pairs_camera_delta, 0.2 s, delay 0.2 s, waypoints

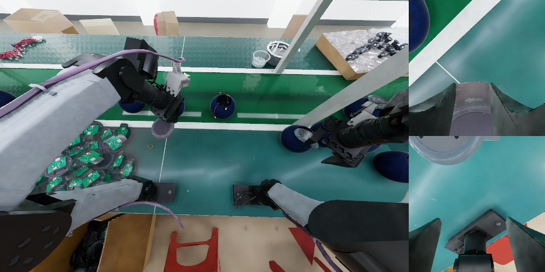R 386 55 398, 14 26 96, 69 67 -28, 76. L -124 -77 450, 37 7 93, 72 61 -33, 38. Camera 1145, 0 -39 -92

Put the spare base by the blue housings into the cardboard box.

R: position x=+0 y=+0 z=-1 rotation rx=+0.1 ry=+0.0 rz=-0.3 grip=+1 | L: position x=-178 y=+23 z=+16 rotation rx=-8.2 ry=-17.6 rz=-38.6 grip=-38
